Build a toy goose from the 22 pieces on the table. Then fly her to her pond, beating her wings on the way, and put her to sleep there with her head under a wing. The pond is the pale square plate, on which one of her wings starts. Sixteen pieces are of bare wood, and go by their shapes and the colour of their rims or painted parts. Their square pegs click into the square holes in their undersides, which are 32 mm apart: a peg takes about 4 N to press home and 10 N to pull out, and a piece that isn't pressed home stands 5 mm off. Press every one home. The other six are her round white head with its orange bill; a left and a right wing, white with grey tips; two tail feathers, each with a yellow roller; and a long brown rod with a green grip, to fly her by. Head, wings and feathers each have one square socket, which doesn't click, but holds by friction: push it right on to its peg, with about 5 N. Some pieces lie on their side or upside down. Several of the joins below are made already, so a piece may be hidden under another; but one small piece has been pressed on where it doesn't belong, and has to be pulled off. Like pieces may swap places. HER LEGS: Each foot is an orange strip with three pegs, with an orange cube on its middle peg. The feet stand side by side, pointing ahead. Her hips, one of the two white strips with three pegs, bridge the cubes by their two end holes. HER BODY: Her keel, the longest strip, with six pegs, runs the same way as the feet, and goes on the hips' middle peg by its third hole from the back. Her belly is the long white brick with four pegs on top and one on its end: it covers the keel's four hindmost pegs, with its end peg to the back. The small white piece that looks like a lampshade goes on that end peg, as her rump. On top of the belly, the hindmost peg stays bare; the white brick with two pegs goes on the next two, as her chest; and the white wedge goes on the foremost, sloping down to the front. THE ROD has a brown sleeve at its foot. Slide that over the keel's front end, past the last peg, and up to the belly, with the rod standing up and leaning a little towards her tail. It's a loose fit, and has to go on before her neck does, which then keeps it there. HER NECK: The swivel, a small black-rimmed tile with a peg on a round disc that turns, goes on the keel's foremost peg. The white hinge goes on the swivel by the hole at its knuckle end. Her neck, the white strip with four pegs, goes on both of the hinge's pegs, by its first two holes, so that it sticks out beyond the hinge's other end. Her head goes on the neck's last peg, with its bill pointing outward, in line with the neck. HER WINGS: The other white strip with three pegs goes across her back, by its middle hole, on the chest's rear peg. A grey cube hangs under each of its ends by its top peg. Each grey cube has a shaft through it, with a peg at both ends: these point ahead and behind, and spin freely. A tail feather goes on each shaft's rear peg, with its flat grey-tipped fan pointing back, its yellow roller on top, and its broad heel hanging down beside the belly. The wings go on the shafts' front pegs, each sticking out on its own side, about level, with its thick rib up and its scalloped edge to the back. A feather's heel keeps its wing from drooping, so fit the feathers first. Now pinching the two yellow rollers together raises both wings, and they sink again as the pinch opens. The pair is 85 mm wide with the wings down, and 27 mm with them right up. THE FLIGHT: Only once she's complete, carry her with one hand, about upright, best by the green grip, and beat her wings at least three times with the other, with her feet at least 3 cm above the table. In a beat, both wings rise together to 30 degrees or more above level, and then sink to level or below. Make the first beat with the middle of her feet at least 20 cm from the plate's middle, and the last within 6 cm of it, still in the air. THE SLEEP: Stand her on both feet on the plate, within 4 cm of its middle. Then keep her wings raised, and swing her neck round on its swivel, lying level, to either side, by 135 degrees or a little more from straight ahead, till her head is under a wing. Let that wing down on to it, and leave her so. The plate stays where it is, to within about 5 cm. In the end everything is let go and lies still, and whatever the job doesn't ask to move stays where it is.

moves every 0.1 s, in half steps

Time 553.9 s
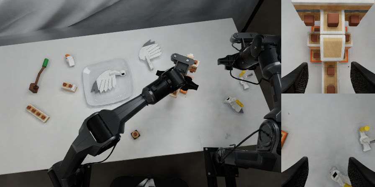C566 R580661345506596528599496490051 L530674338522587544590500457052

R526510487500542522500 L504496502
R525508489500542522500 L504496500
R525508489500542522500
R523510488499542524500
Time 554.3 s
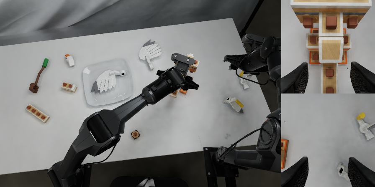C566 R585662343501596527594508467051 L530674338523587545590499456052

R524510486499542524500
R524510486499544524500
R522512486497544524500
R522512486497542524500
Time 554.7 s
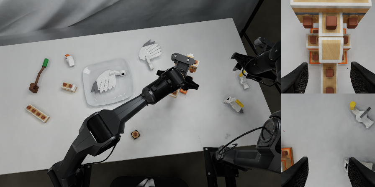C566 R589663341495596527581520445051 L530674338523587545590499456052

R522514486497542524500
R522514486497542524500
R520514486497542524500
R520516486495542526500
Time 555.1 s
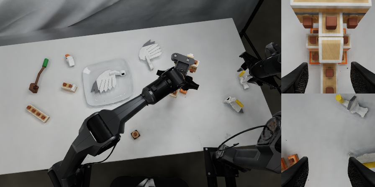C566 R594665339489595528562528427051 L530674338523587545590499456052

R520516486495542526500
R518518486495542526500
R516522484493542525500
R516526484493542527500
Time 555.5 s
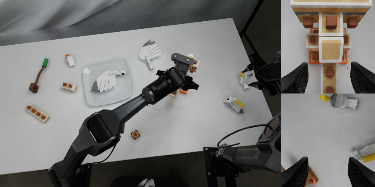C566 R598667337484594530538534414051 L530674338523587545590499456052

R514526483493540527500
R514528481491540527500
R512530481491540529500
R510532481489540529500
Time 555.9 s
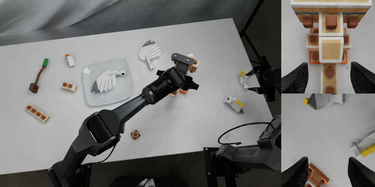C566 R601670334477592531512535407051 L530674338523587545590499456052

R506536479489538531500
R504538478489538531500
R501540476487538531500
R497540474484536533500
